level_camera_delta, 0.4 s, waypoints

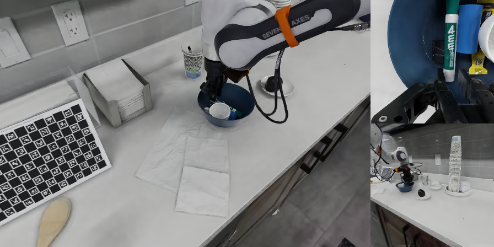R 106 540 616, 7 99 8, -61 11 -78, 25. Camera 592, 1 74 67, 100 -1 0

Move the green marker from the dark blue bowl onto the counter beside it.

R503520500500500500501
